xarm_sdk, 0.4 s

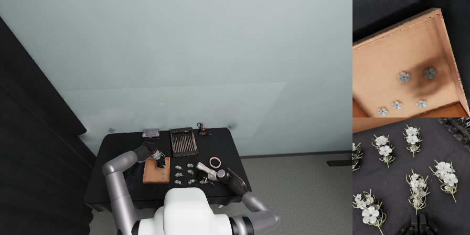R 402 -135 15, 35 66 -67, 89 -47 0, 3. L 460 126 69, -11 -23 -97, 92 -39 -1, 19. Camera -63 29 1277, 65 -1 -76, -3 -100 -1
right.set_servo_cartesian([402.3, -134.8, 14.8, 179.9, -47.9, 62.3])
right.set_gripper_position(38)
left.set_servo_cartesian([460.0, 126.3, 68.5, -179.7, 14.8, 66.9])
left.set_gripper_position(230)

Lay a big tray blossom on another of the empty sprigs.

right.set_servo_cartesian([402.3, -134.7, 15.8, 179.9, -47.8, 62.3])
right.set_gripper_position(0)
left.set_servo_cartesian([462.1, 123.2, 72.9, -180.1, 15.0, 66.8])
left.set_gripper_position(145)
